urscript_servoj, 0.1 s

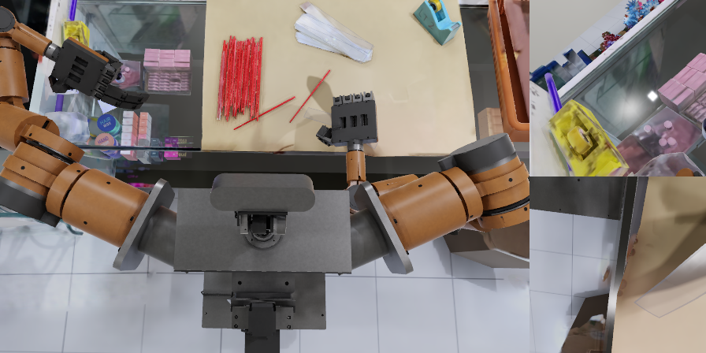R joints 105 -96 12 96 -75 -106 -118, 303 -251 54, 4 -13 -99, -81 57 -11, 28, tips -93 -77 146, -102 -120 145, -68 -125 143, -37 -91 43, -19 -109 35. L joints -91 -31 -116 64 -122 -125 -36, 439 511 90, 57 1 -82, 2 -100 0, 151, tips -94 46 167, -183 207 115, -159 231 111, -37 90 43, -19 109 34. Camera -146 -6 1270, 22 1 -98, 1 -100 0
servoj([1.8264, -1.6788, 0.2095, 1.6689, -1.3145, -1.8578, -2.0632]) # right
rq_move(207) # right
set_thumb([-0.093, -0.077, 0.146]) # right
set_index([-0.102, -0.120, 0.145]) # right
set_middle([-0.068, -0.125, 0.143]) # right
set_ring([-0.037, -0.091, 0.043]) # right
set_little([-0.019, -0.109, 0.035]) # right
servoj([-1.5815, -0.5384, -2.0225, 1.1189, -2.1266, -2.1850, -0.6340]) # left
rq_move(0) # left
set_thumb([-0.094, 0.046, 0.167]) # left
set_index([-0.183, 0.207, 0.115]) # left
set_middle([-0.159, 0.231, 0.111]) # left
set_ring([-0.037, 0.090, 0.043]) # left
set_little([-0.019, 0.109, 0.034]) # left

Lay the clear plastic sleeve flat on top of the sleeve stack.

servoj([1.8401, -1.6946, 0.2163, 1.7066, -1.3208, -1.8676, -2.1190]) # right
rq_move(210) # right
set_index([-0.102, -0.121, 0.145]) # right
set_middle([-0.068, -0.125, 0.142]) # right
